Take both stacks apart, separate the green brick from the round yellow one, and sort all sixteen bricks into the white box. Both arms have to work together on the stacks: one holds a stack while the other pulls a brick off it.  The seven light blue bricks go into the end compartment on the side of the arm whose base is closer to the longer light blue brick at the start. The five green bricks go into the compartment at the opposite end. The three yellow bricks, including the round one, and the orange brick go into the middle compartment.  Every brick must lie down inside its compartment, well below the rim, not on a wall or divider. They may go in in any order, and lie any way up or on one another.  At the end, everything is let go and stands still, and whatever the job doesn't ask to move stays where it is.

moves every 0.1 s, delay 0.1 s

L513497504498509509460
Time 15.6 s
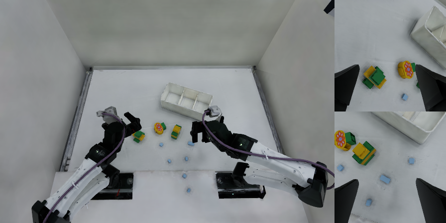C559 R540699343469553579595508531094 L451699353501539592589458516095

L525493508497518519460
L543505505487535530466
L554514501480547537493
L555519498476554539500
L552521496474558538500
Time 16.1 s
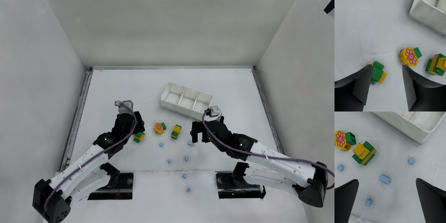C559 R540699343469553579595508531094 L463702356514556581599485493051

L548517495475560533500
L545511496477561527500
L548512498478562521500
L550515499478562517500
L552522506481555511500
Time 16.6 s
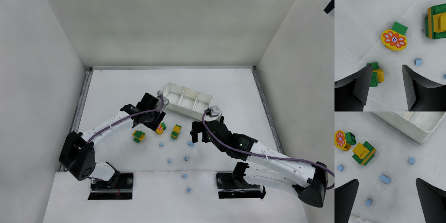C559 R540699343469553579595508531094 L483710361528586542574508433051

L554526513484547506500
L538532511491529501500
L523534509496514499500
L506522500499505499500
L503509500500502499500
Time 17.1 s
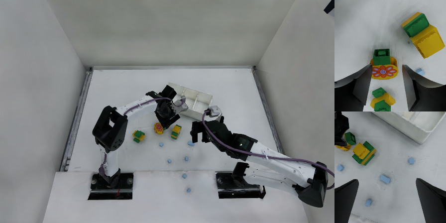C559 R540699343469553579595508531094 L498723367531594514541500409051

L502502505502498499500
L501501509504495500500
L501501508504495500500
L500501507503496500500
L500502503
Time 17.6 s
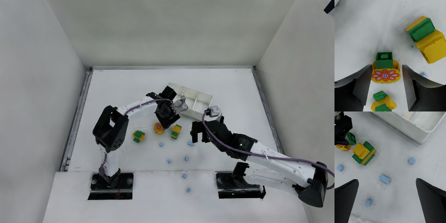C559 R540699343469553579595508531094 L498724369531594517543502410051

L500501502
hold
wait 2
L498509509501496499500
L496517516503494498500
L496525514502495499500
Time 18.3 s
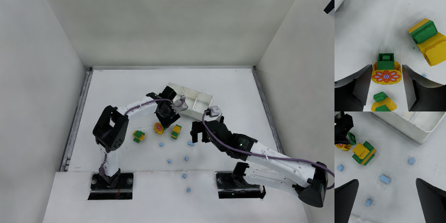C559 R540699343469553579595508531094 L499725370531593519545503411051

L495529510501496500500
L499524503500499501500
L503519496500501501500
L504510497
L504506498
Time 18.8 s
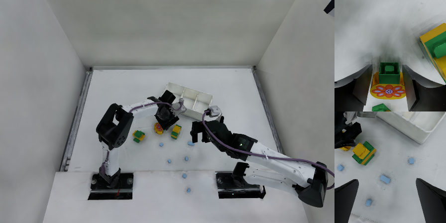C559 R540699343469553579595508531094 L497734371529594519547503412051

L503503500
L502502500
L501502500
L500502499
L500502499
L500502499
L500502499
L500502499
L500502499
L500502499
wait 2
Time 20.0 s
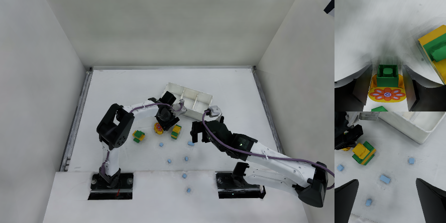C559 R540699343469553579595508531094 L498735370529594519547504412051

hold
hold
R498489504508498490474 L501500500500500500460
R495478508517496481473 L501500500500500500460
R485475505524489468480 L500500500500500500460
R477472503528484460500 L500500500500500500470
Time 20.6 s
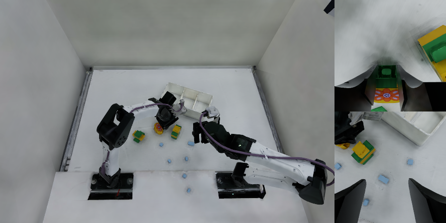C559 R539698342470551580593498537068 L498735370529594519547504412031

R471473500530481455500 L498501498499500501470
R467473499531479453500 L496501495497500502470
R466472499532479453500 L492482488494497503490
R464471499532480454500 L487462480491493504490
R462470499533481454500 L484440473481475502490
